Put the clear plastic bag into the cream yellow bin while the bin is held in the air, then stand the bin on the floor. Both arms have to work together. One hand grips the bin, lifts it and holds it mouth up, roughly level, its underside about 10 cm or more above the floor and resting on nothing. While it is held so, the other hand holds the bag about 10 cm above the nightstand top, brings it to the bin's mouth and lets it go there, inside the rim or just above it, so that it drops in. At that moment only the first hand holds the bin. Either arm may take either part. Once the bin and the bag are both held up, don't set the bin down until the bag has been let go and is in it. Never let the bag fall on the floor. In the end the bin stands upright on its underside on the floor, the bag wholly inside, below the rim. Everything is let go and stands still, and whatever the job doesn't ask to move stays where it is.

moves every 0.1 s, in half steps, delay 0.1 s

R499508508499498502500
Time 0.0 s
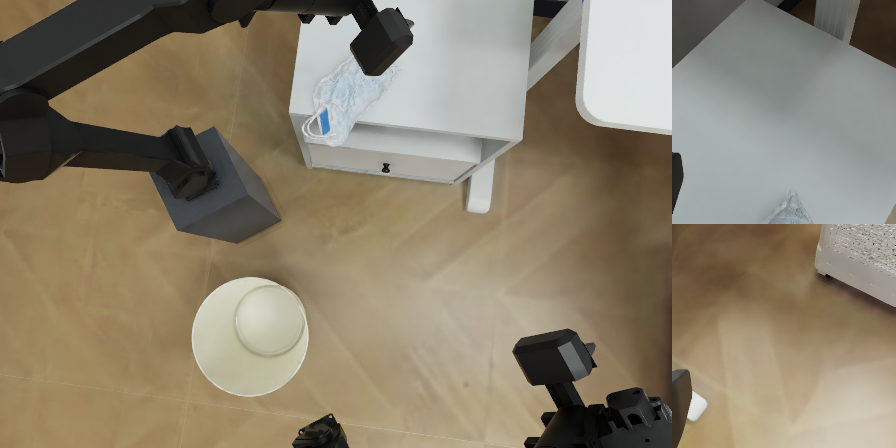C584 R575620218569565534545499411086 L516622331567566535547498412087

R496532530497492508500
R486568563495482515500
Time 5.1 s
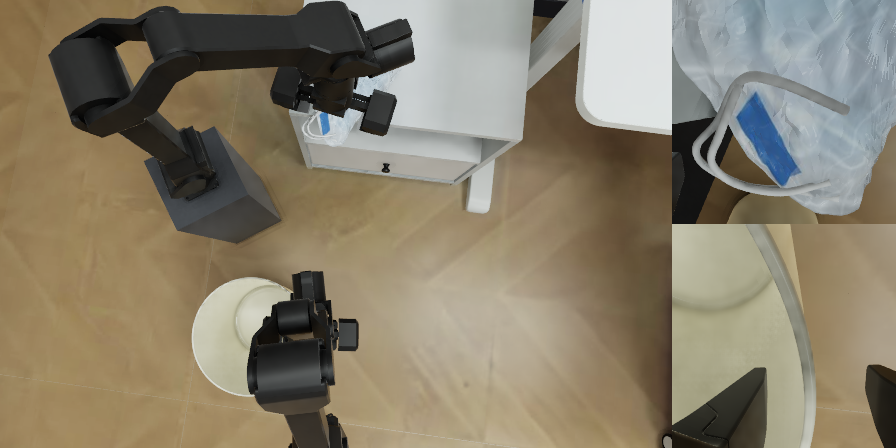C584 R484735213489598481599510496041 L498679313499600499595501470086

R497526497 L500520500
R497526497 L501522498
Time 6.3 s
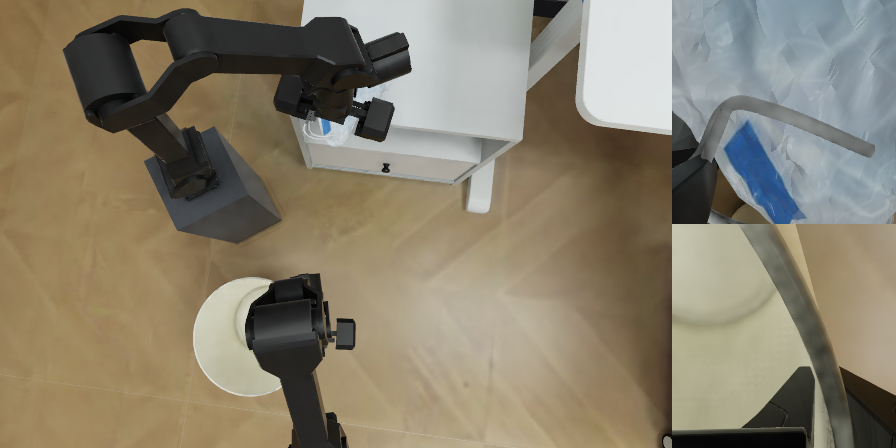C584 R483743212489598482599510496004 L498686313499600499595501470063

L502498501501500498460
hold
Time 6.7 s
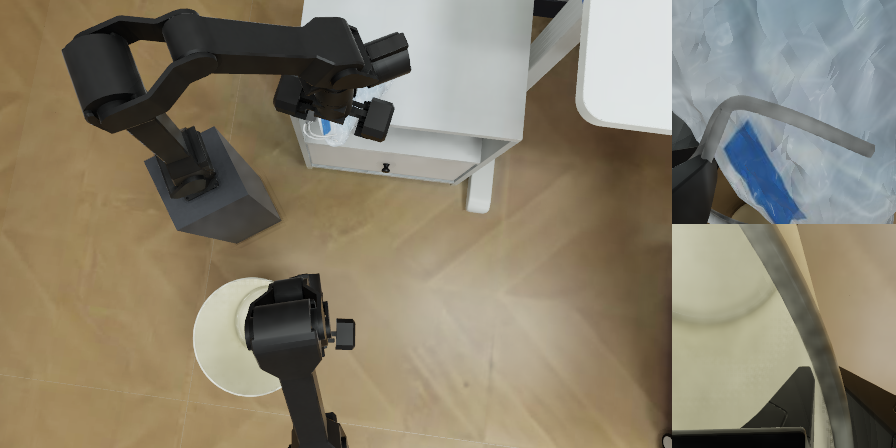C584 R483742212489598482599511496004 L498686313499600499595501470063

R499472502500500511496 L502472501
R496470499500498513496 L500468500
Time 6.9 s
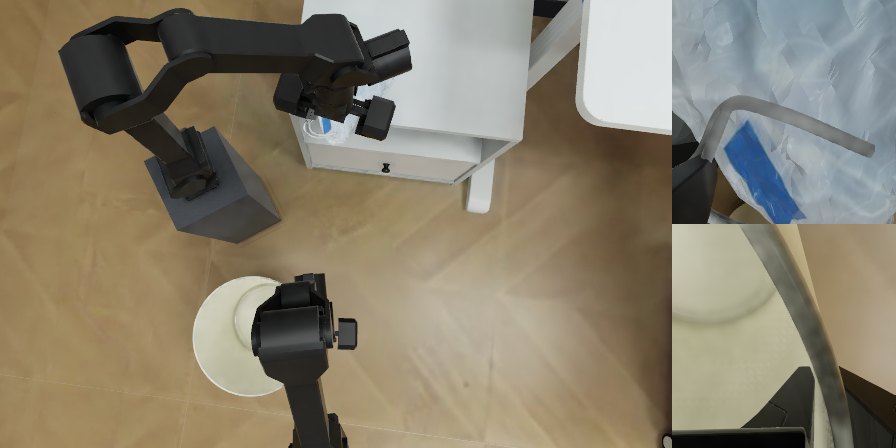C584 R483740212486597483599513496004 L498684313499600499595501470063

R498470499501500515496 L500468500
R498478499500500511496 L500478500
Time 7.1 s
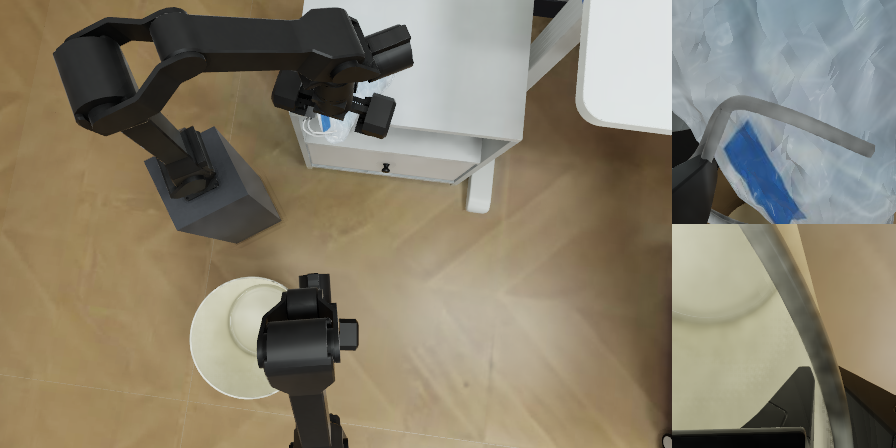C584 R483737212482597483598518496004 L498681313499600499595501470063

R499490497 L502490501
L502496501
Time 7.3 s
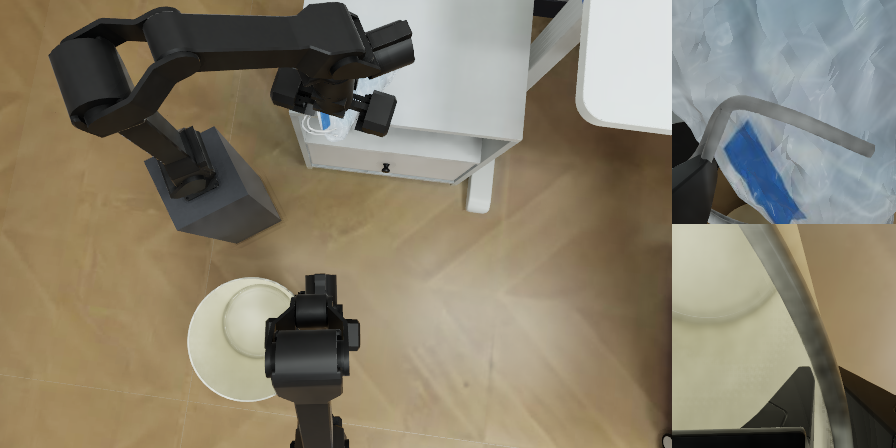C584 R483735212479596483598521496004 L498679313499600499595501470063

hold
hold
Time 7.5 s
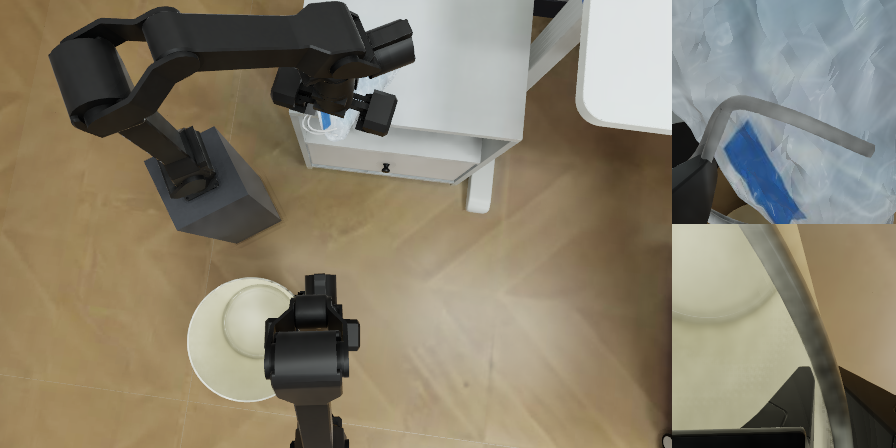C584 R483735212479596483598521496004 L498679313499600499595501470063

hold
R502498507500504500496
R513494524500514500496
R531488551500528500496
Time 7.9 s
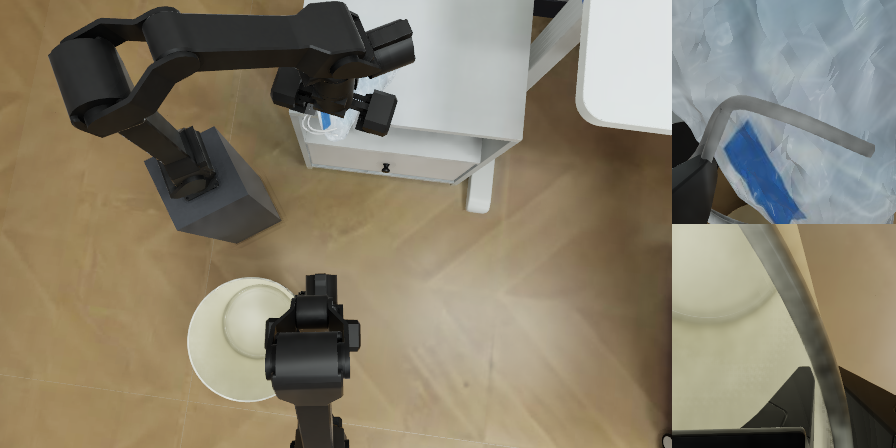C584 R484735213478596483598521494004 L498679313499600499595501470063

R552478575502540501496
R573466581500550500496
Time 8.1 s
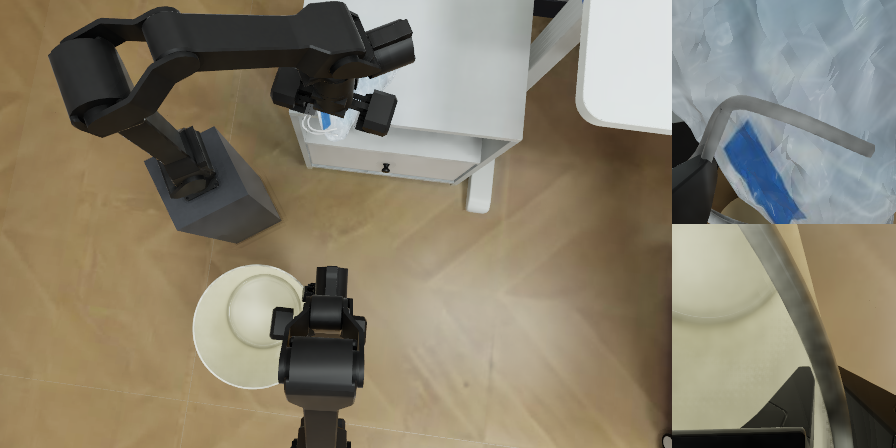C584 R487733218477596485596521483004 L498679313499600499595501470063

R595454580500558500496
R615442570500562500496
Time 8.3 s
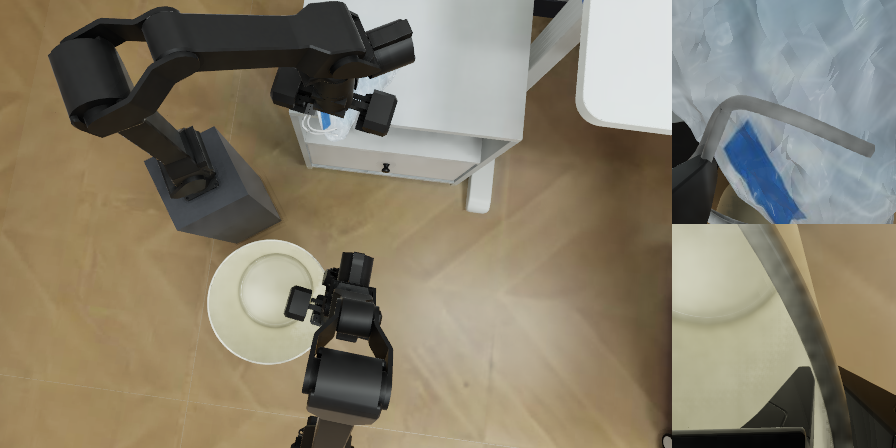C584 R495730226474596489592521466004 L498679313499600499595501470063

R629432556502562501496
R632426534500560500496
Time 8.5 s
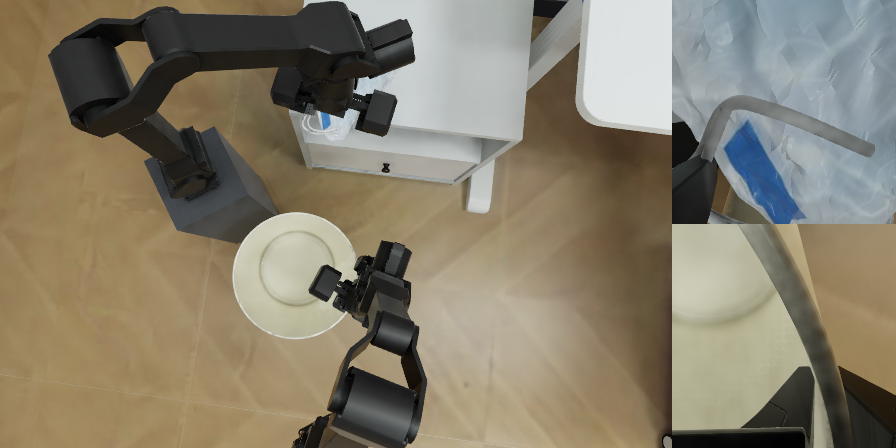C584 R507724233473596495582521446004 L498679313499600499595501470063

R624424516500554500496
R606430499500546500496
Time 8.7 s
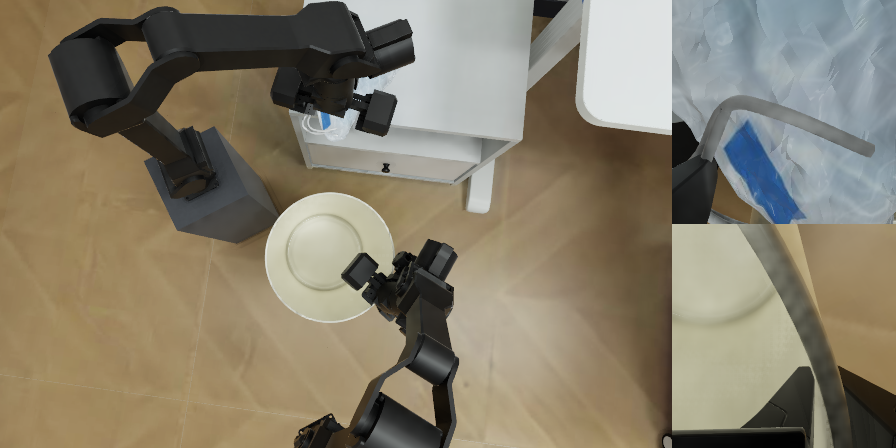C584 R520716236472596501569521431004 L498679313499600499595501470063

R581444492502534501496
R549466492500522500496
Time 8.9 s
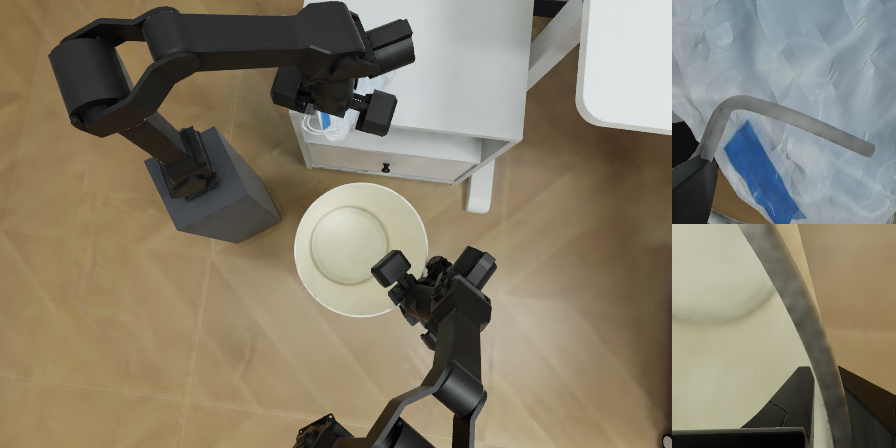C584 R530710235473596505558520421004 L498679313499600499595501470063

R520486498500508500496
R504496501
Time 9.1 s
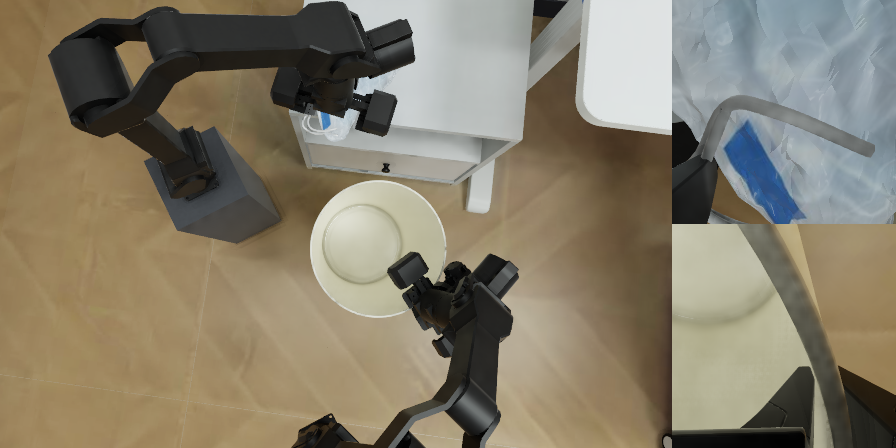C584 R534707235473596506553521418004 L498679313499600499595501470063

hold
hold
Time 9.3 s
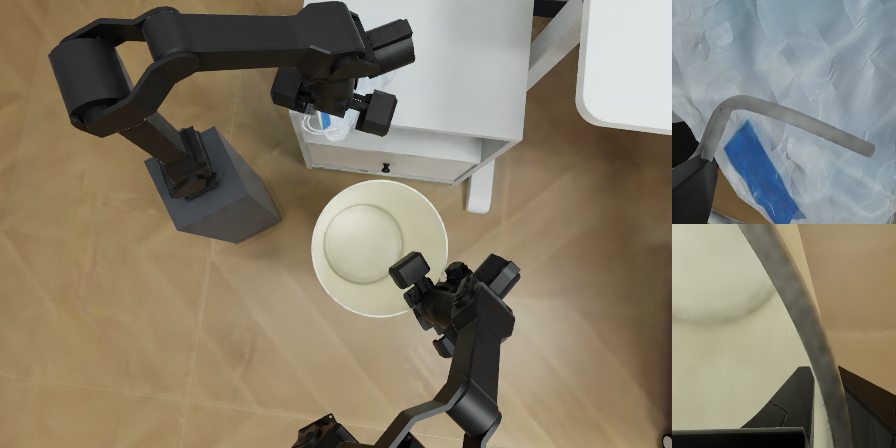C584 R534707235473596507553520417004 L498679313499600499595501470063

hold
L547456504511506476490
L623356501530518434490
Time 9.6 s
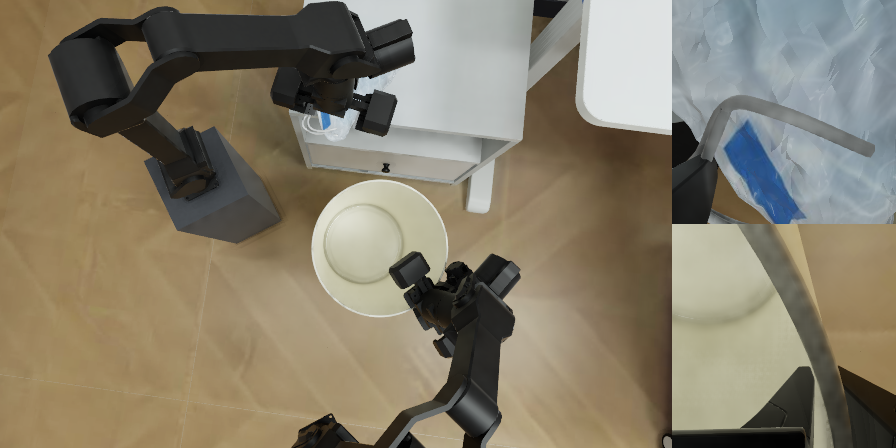C584 R534707235473596507553521417004 L499678313501600500595499470063

L632316491534520423490
L569388490518512455490
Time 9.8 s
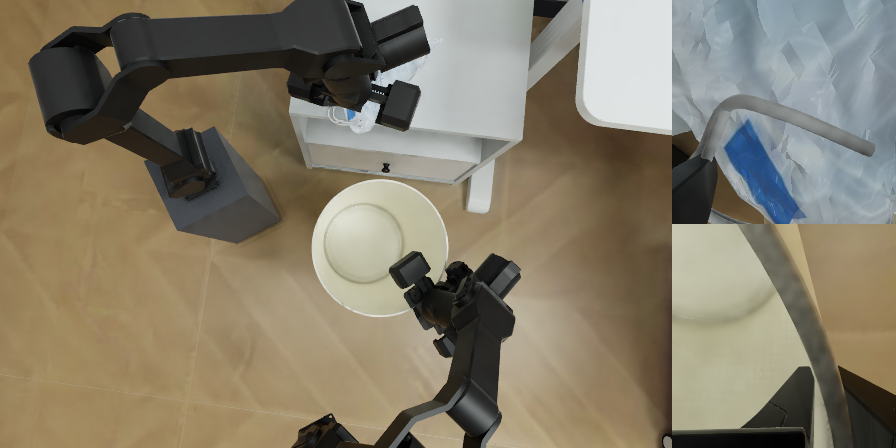C584 R534707235473596507553521417004 L509668313518598507592486465063

L513474498504502489490
L499504502
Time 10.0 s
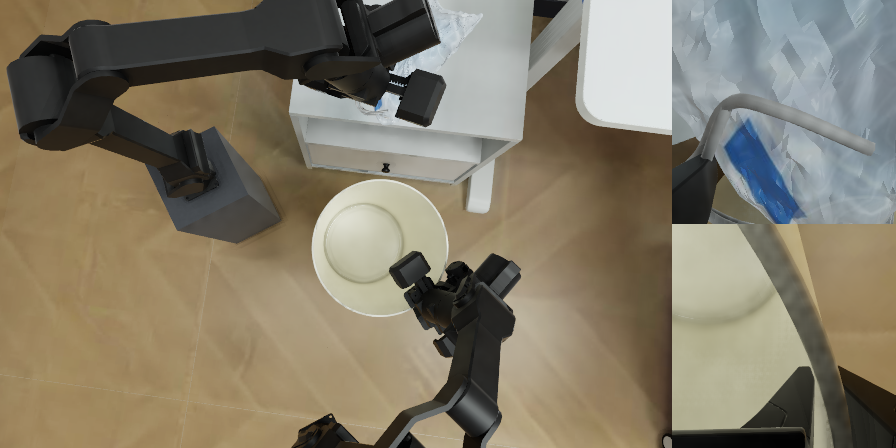C584 R534707235473596507553521418004 L518653312538591513586470458063

hold
hold
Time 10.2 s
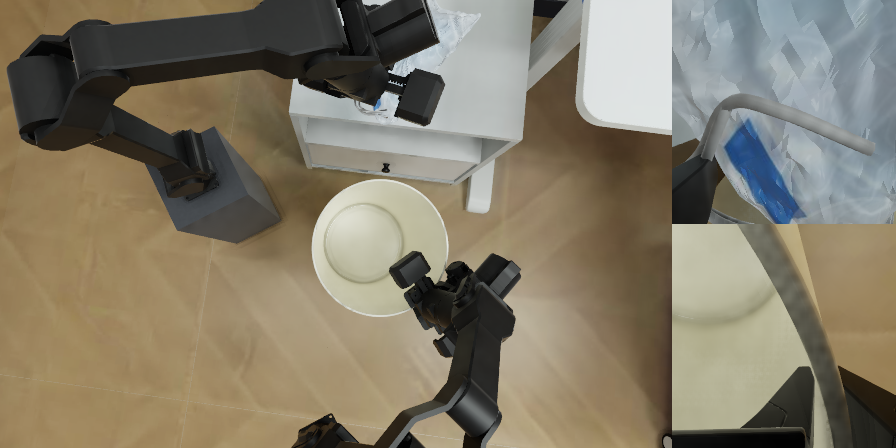C584 R534707235473596507553521418004 L518654312538592514586471458063

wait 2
L501518473494508506490
L502556405478528522490
L486598330459548543490
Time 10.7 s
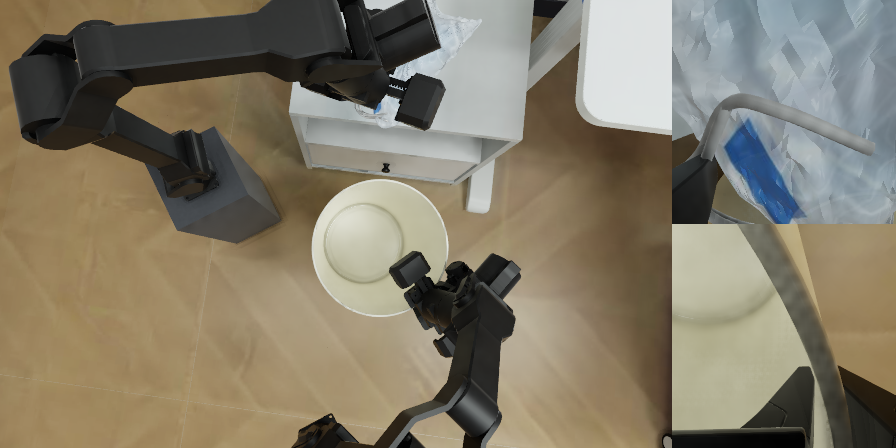C584 R534707235473596507553521418004 L518656308535593509585472456063

L452618282449558561490
L416608282451556568490
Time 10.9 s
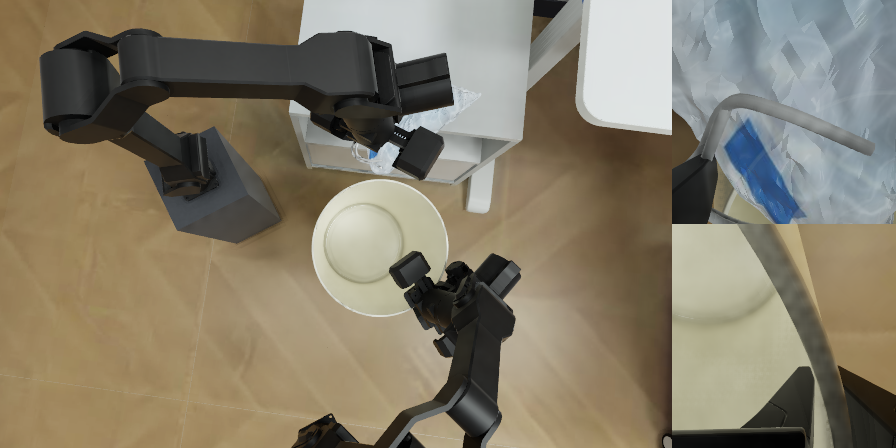C584 R534707235473596507553521418004 L516667290519598489580478445063

L404578322460544560490
L425546389475528542490
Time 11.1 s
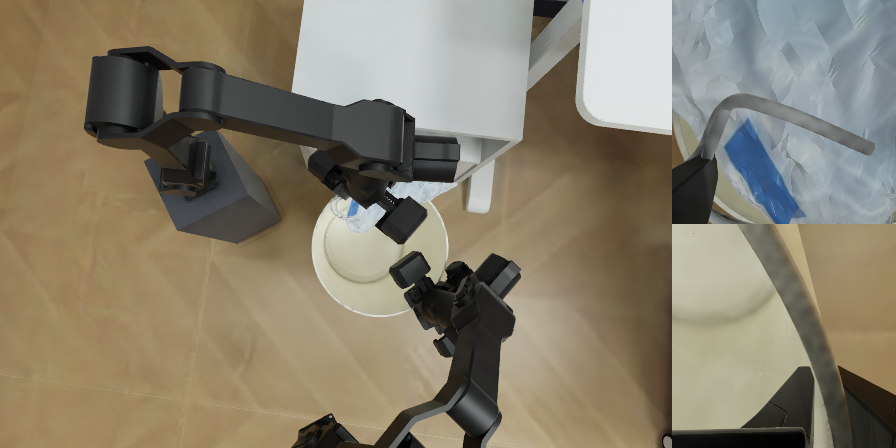C584 R534707235473596507553521418004 L507677268493596472573486433062

L467518456491512518490
L493502491
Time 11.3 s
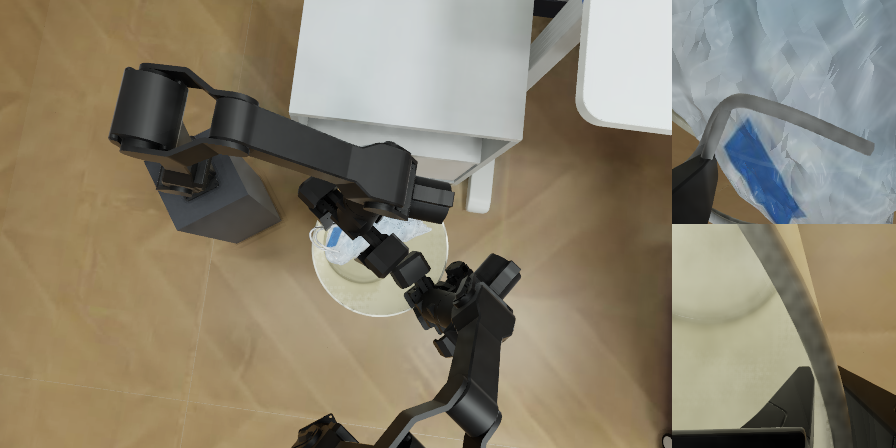C584 R534707235473596507553521418004 L501681259479592466569489429062

hold
hold
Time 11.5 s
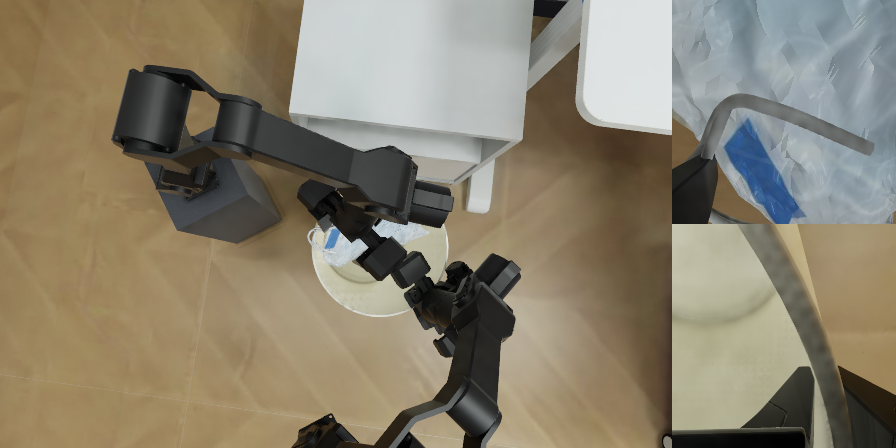C584 R534707235473596507553521418004 L500681259478592467569490428062

hold
hold
L499500502500500500525
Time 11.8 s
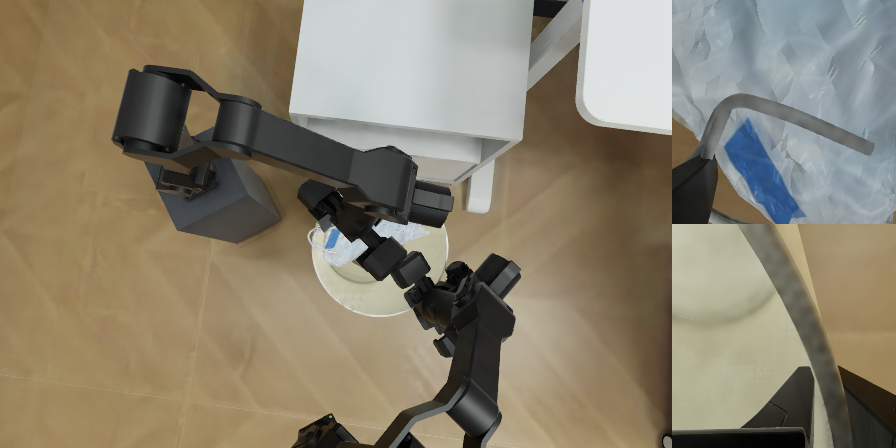C584 R534707235473596507553521418004 L500681259478592467569490428062

L500500500500500500525
L500502500500500500523
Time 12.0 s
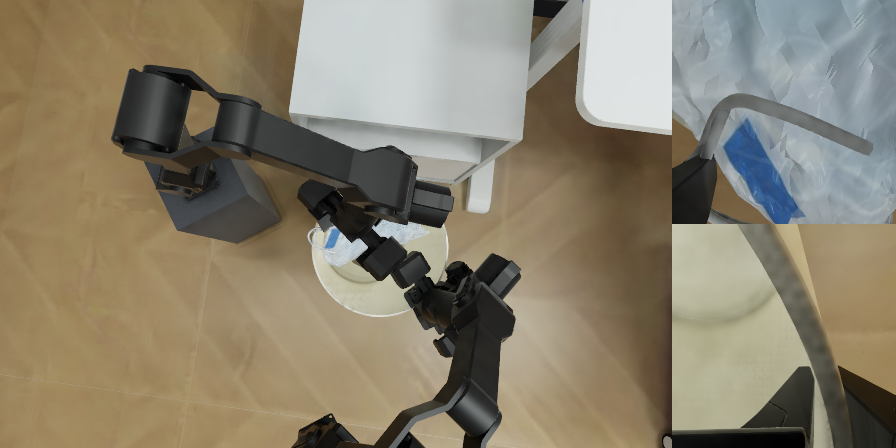C584 R534707235473596507553521418004 L500681259478592467569490428073

hold
hold
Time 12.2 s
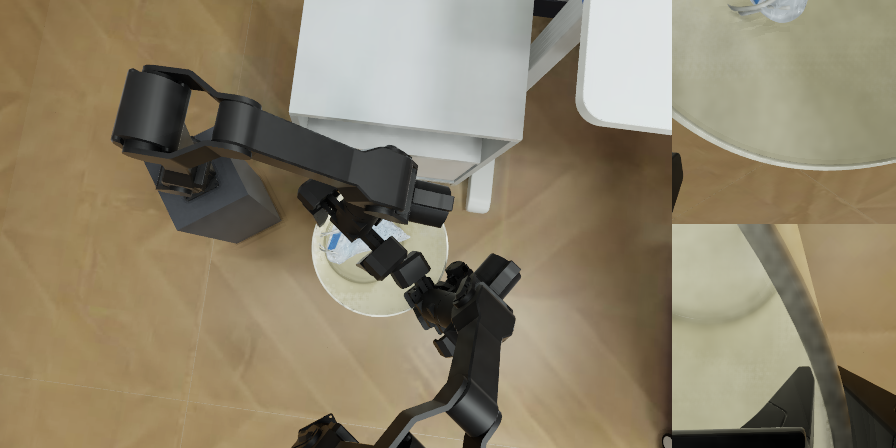C584 R534707235473596507553521418005 L500681259478592467569490428086

hold
hold
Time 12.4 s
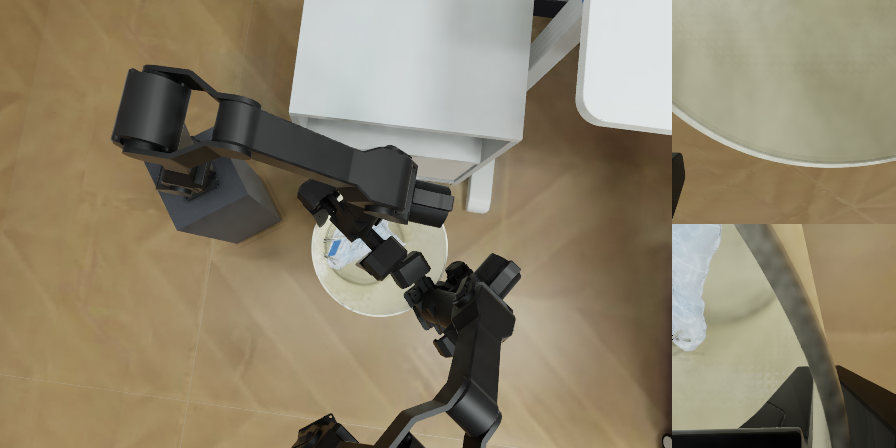C584 R534707235473596507553521418005 L500681259478592467569490428086

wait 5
R501514503
R504550506
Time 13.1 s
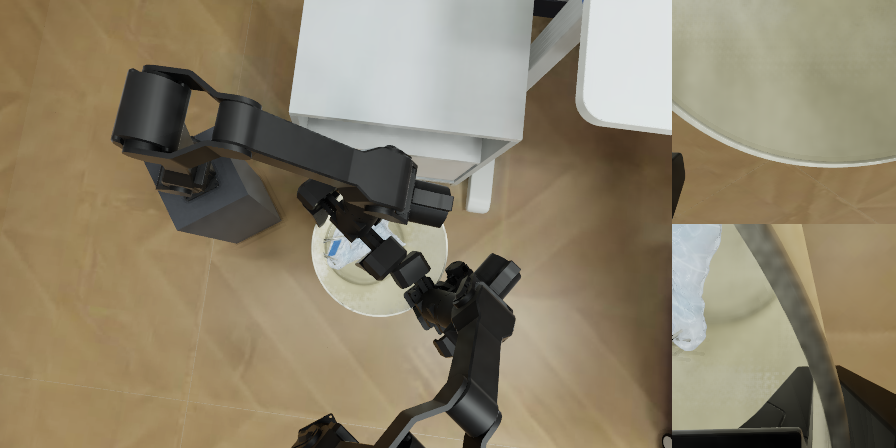C584 R534707235473596507553521418005 L500681259478592467569490428086

R506592508
R503620503
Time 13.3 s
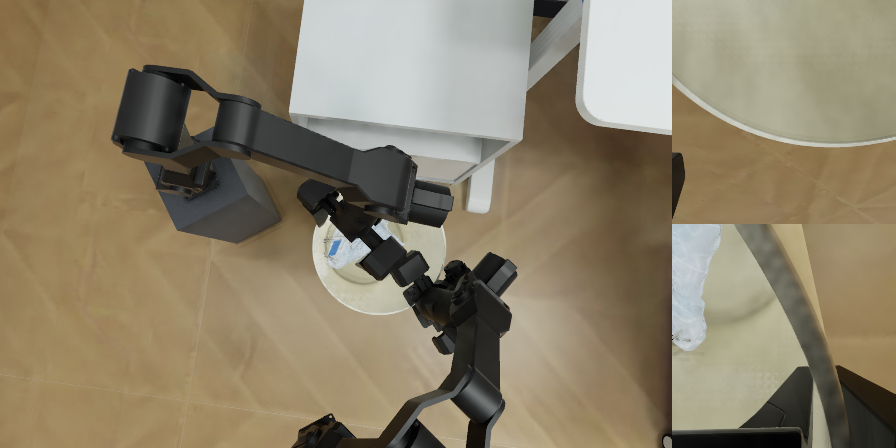C584 R535713235473596507553521418005 L500681259478592467569490428086

R497626497
R493610491
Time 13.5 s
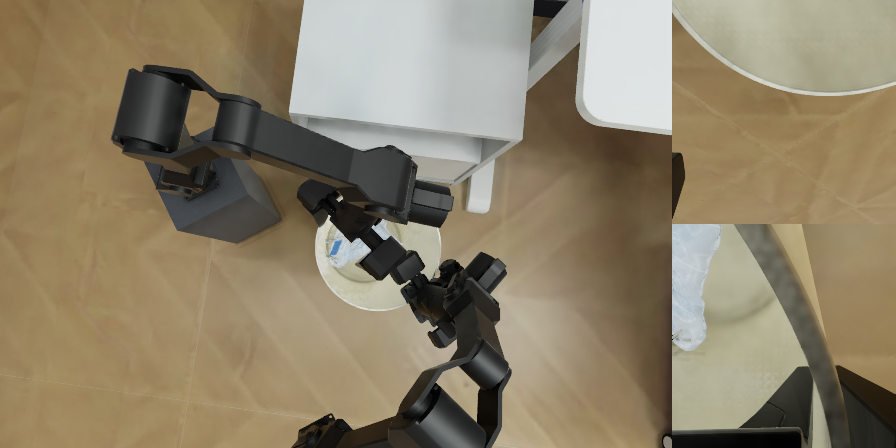C584 R535726236473596507553521418005 L500681259478592467569490428086

R493572491
R495530496
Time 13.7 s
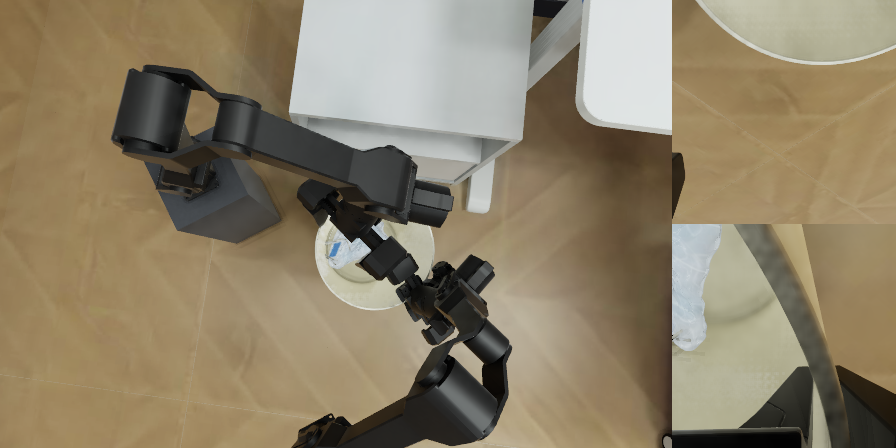C584 R534734235473596507553521418005 L500681259478592467569490428086

R498508499
hold
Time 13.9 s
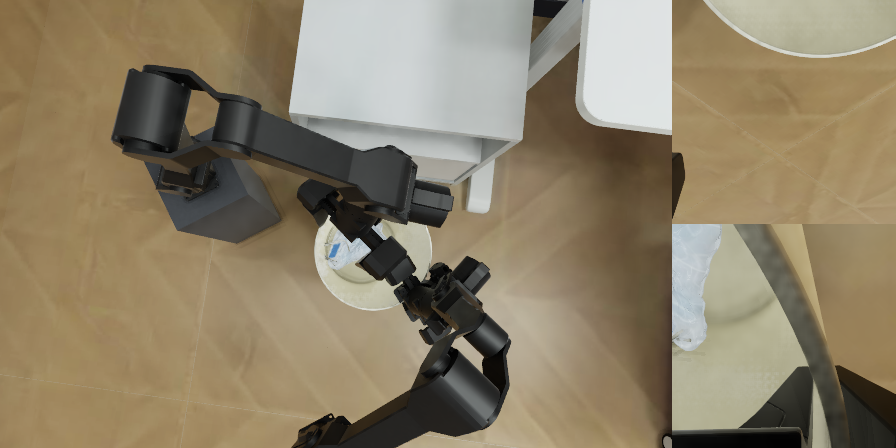C584 R534738235473596507553521418005 L500681259478592467569490428086

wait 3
R498508499
R501518498
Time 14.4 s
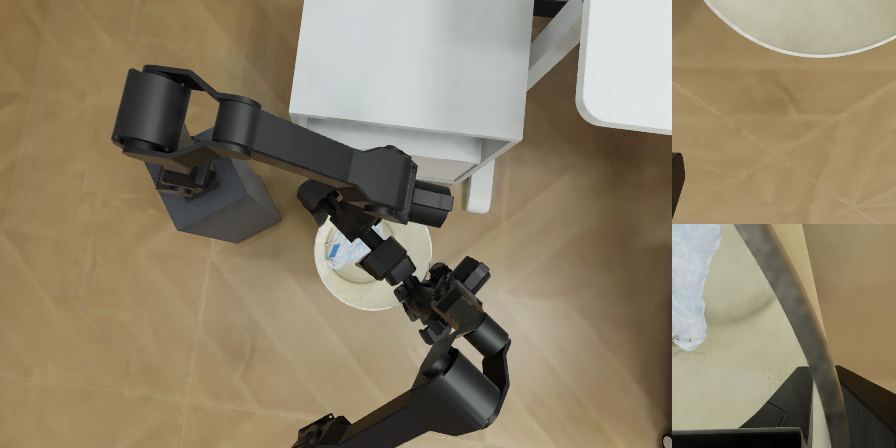C584 R534738234473596507553521418005 L500681259478592467569490428086

R501520498
R499516502
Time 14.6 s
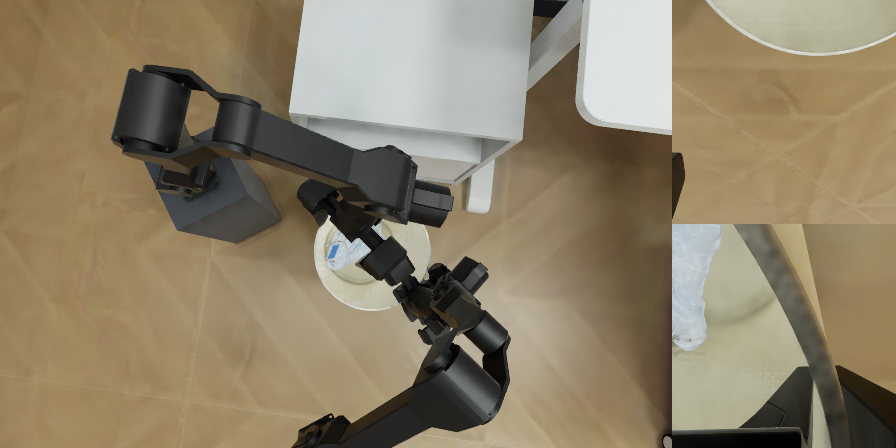C584 R534740234472596506553521418005 L500681259478592467569490428086

R500512500
R500510500
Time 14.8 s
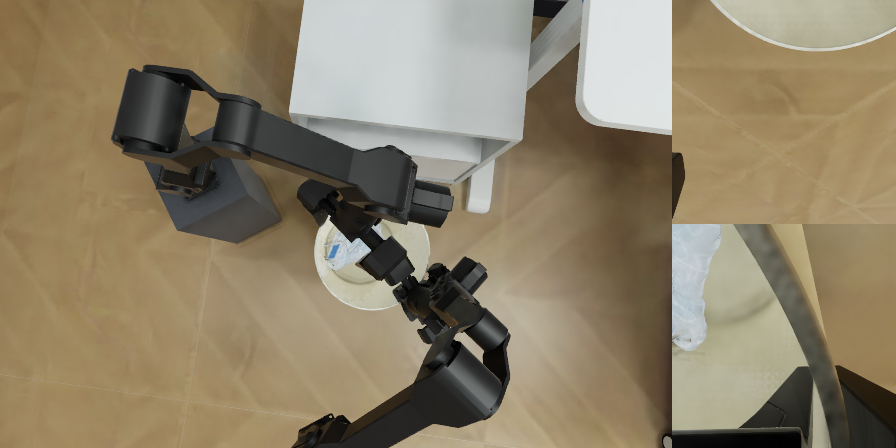C584 R534742234473596506553521418005 L500681259478592467569490428086

R499506497500500500540
R500502500500500500540
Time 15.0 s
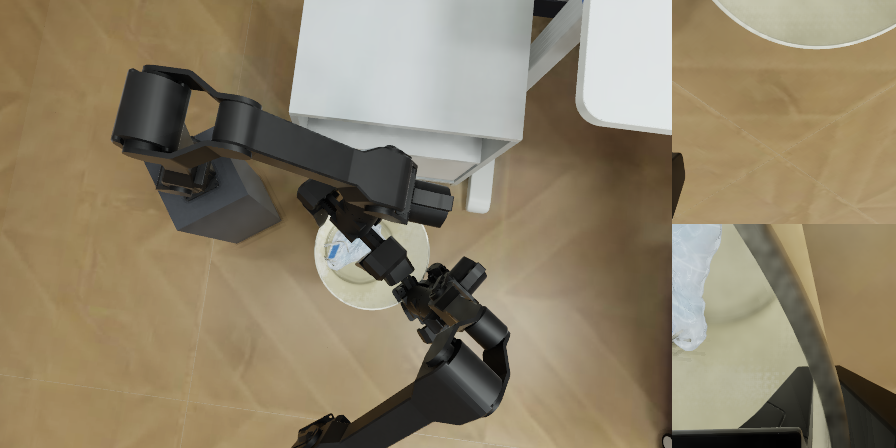C584 R534742234473596507553521418008 L500681259478592467569490428086

R498500499500500500539
R501500498498500499517
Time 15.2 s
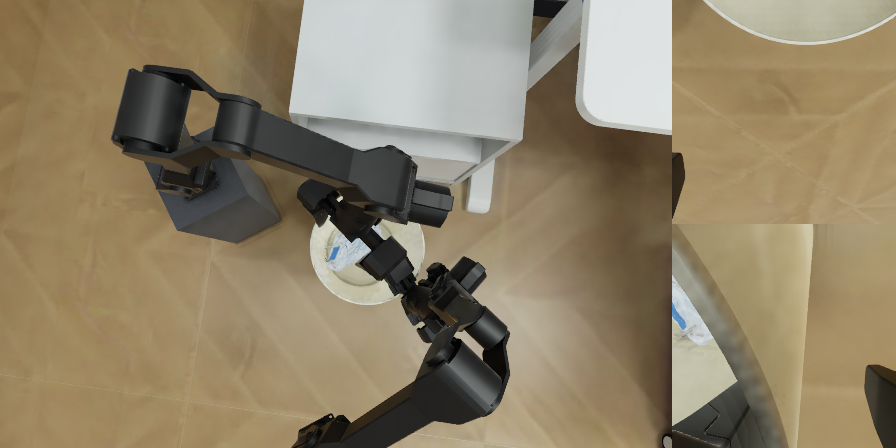C584 R534742235472596507553522418042 L500681259478592467569490428086

hold
hold
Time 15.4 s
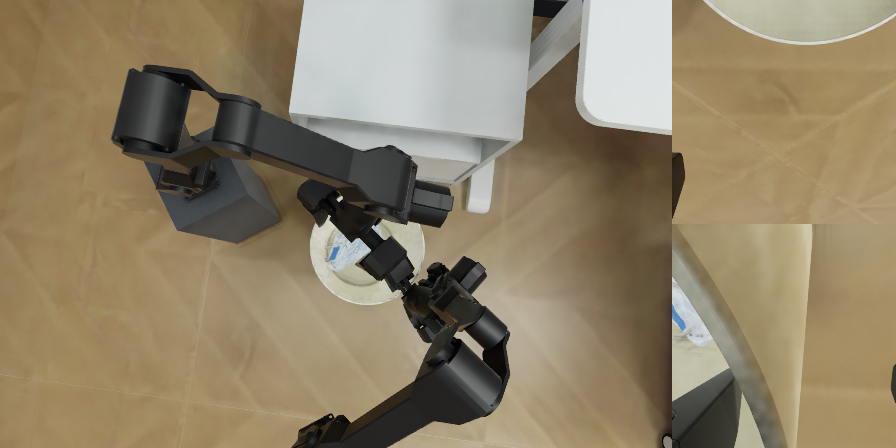C584 R534742235473596507553521418051 L500681259478592467569490428086

hold
hold
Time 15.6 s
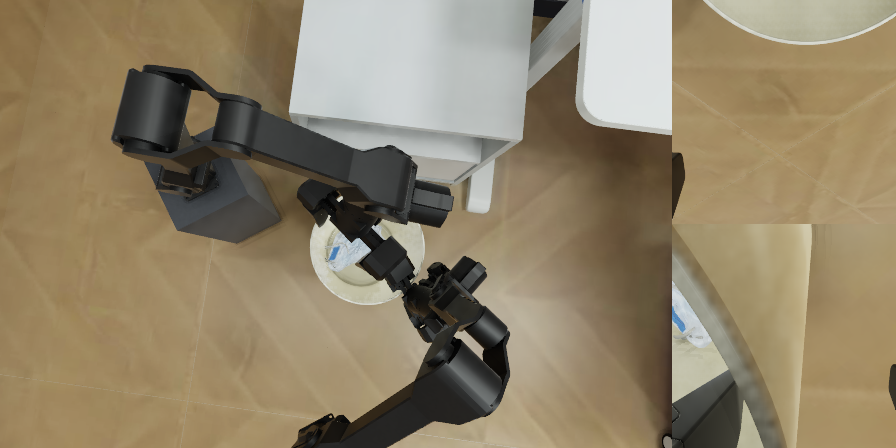C584 R534742235473596507553521418050 L500681259478592467569490428086

hold
R498490499 L497490501
R500476500 L490480503
R499470497 L492476504
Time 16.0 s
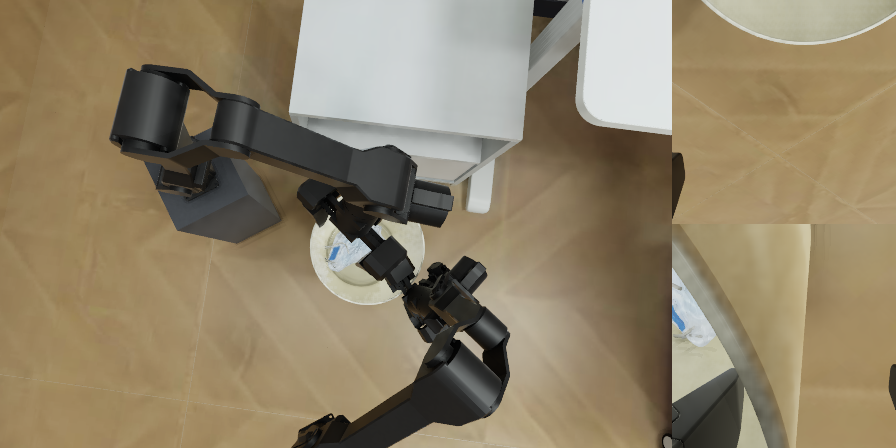C584 R534741235473596507553521418050 L500680259479592467569490428086

R500476500 L492480504
R499476497 L494480504
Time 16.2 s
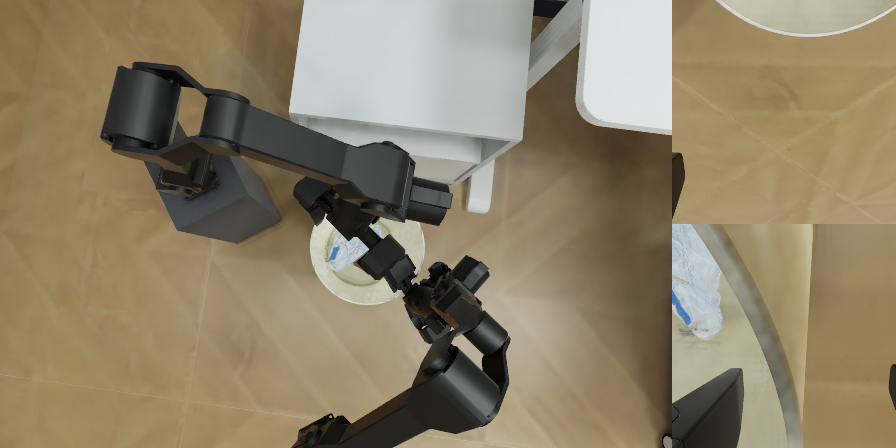C584 R534739235473596507553521418050 L499678259479592467569490428086

R499472497 L492478506
R499470497 L490476505
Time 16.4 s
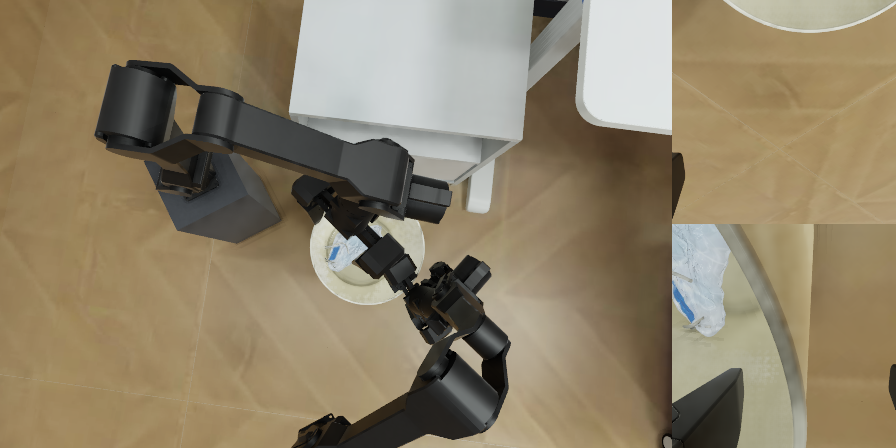C584 R534736235473596507553521418050 L498676260479592467569490428086

R500470500 L490476505
R500470500 L490476503
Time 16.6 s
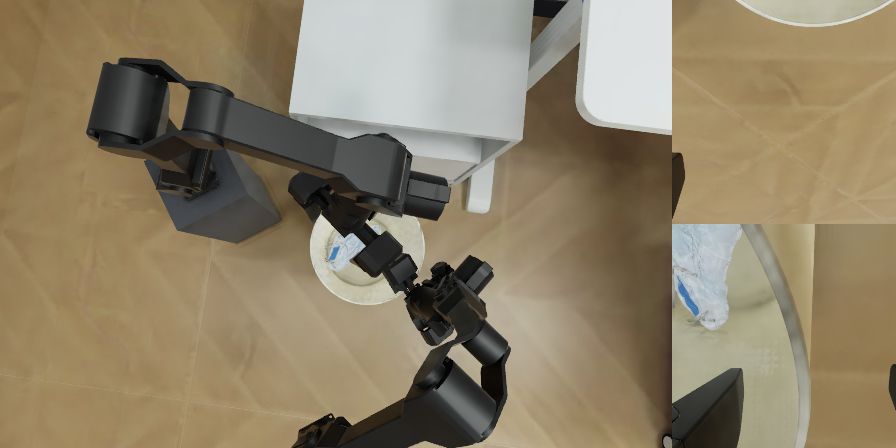C584 R534733235473596507553521418050 L497673260479592467569490428086

R498472499 L492476504
R498470499 L490476505
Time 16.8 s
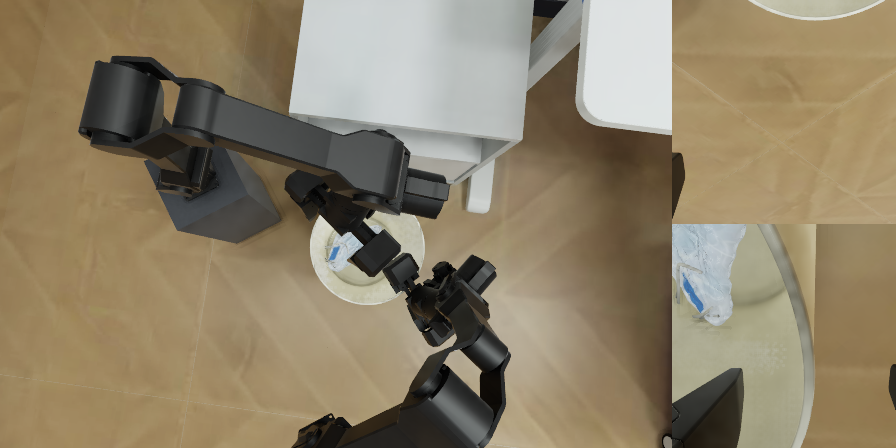C584 R534730235473596507553521418050 L497671261479592467569490428086

R499470497 L492476506
R501480498 L494484504
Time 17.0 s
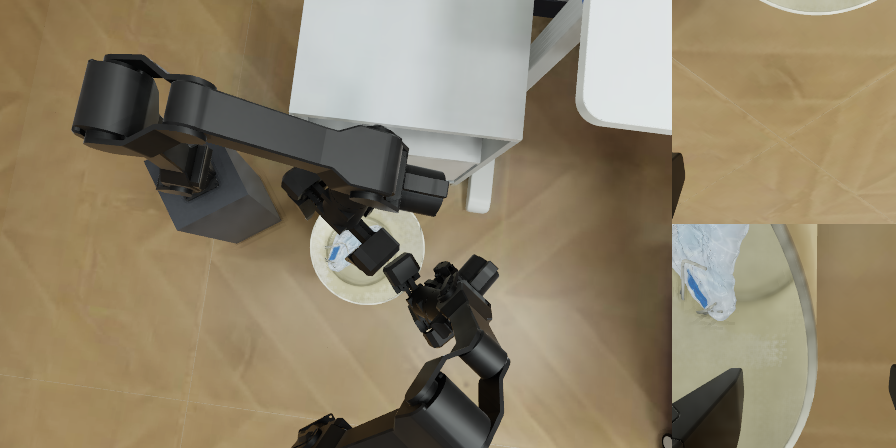C584 R534728235473596507553521418050 L496669261479592467569490428086

R501492498 L497494501
R498500499
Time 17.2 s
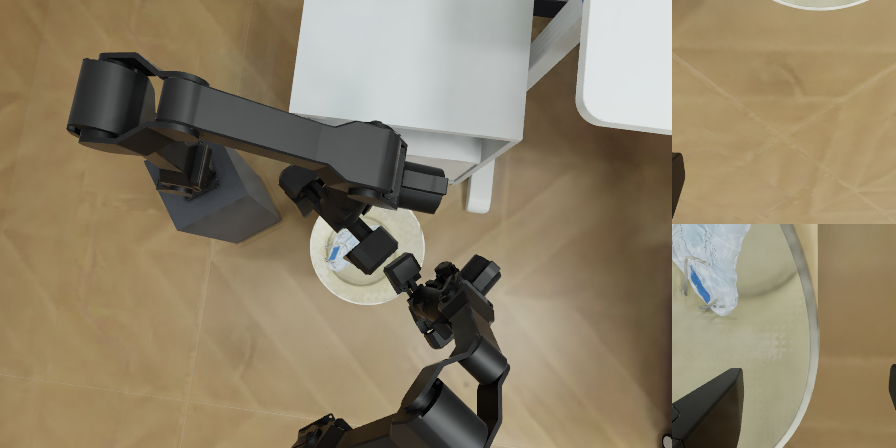C584 R534725235473596507553521418050 L495667261478592467569490428086

hold
hold
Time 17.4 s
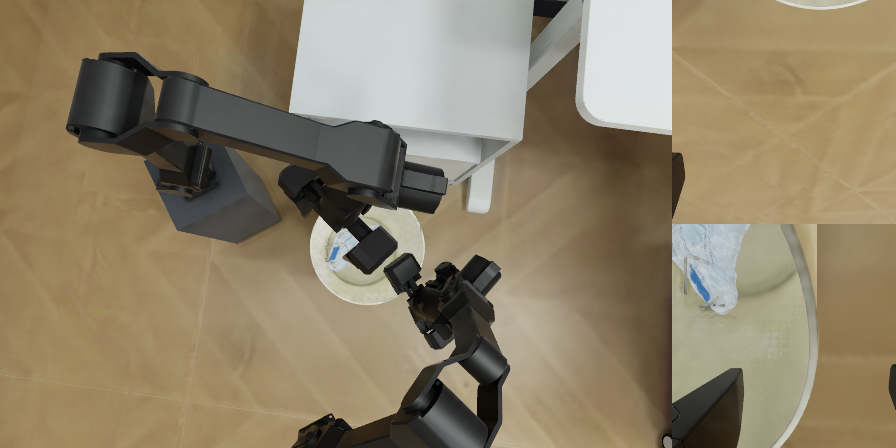C584 R534725235473596507553521418050 L495667261478592467569490428086

hold
hold
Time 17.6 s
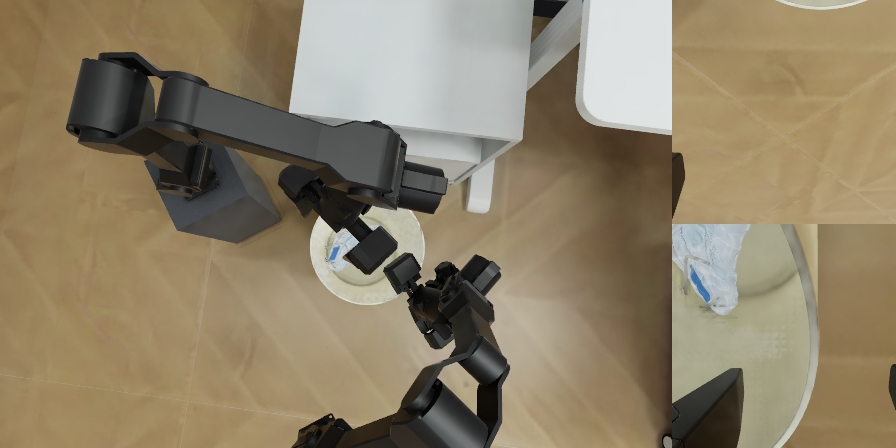C584 R534725235473596507553521418050 L495667261478592467569490428086

hold
hold
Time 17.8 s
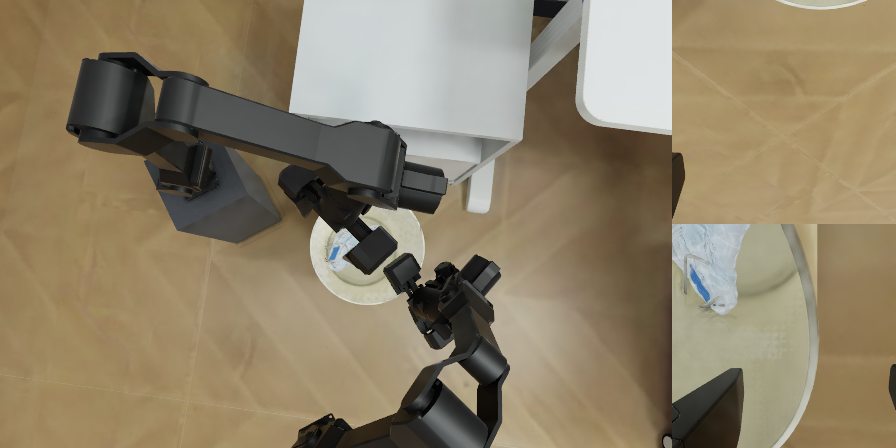C584 R534725235473596506553521418050 L495667261478592467569490428086

hold
hold
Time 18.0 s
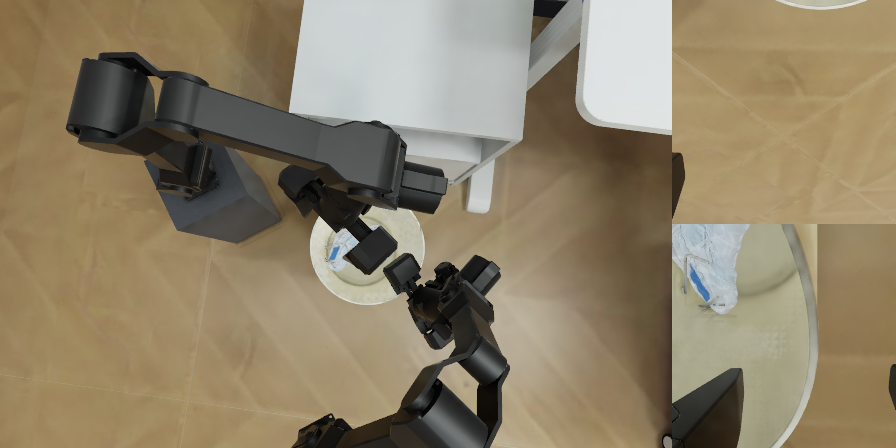C584 R534725235473596506553521418050 L495667261478592467569490428086

hold
hold
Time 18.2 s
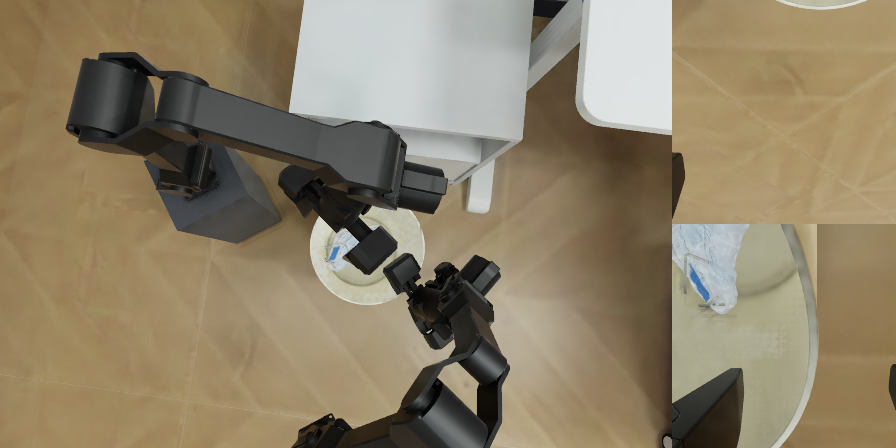C584 R534725235473596506553521418050 L495667261478592467569490428086

hold
hold
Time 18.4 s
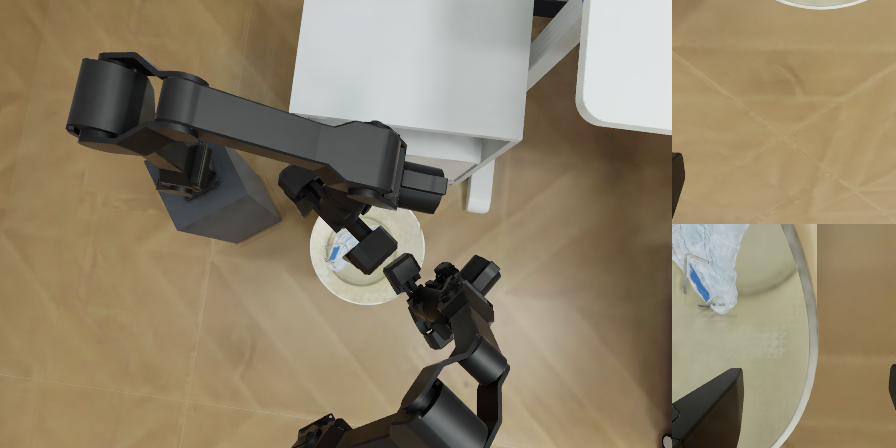C584 R534725235473596506553521418050 L495667261478592467569490428086

done
